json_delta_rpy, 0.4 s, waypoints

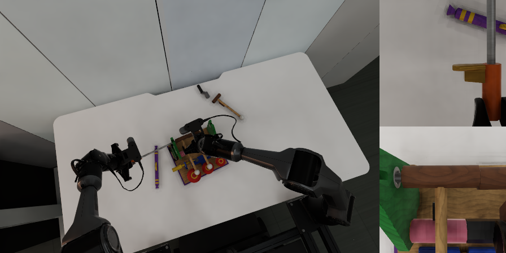R 367 22 90, 29 3 -96, 12 -99 0, 8. L 382 299 101, 7 -26 -96, -99 -12 -4, 15. Camera 197 119 916, 29 -10 -95, -33 -94 0

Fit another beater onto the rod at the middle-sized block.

{"right": {"position": {"x": 0.2, "y": -0.1, "z": 0.1}, "rotation": {"roll": -0.1, "pitch": -0.1, "yaw": 0.1}, "grip": 0.00}, "left": {"position": {"x": 2.4, "y": -12.4, "z": 1.2}, "rotation": {"roll": 0.4, "pitch": -0.3, "yaw": -0.5}, "grip": 0.00}}
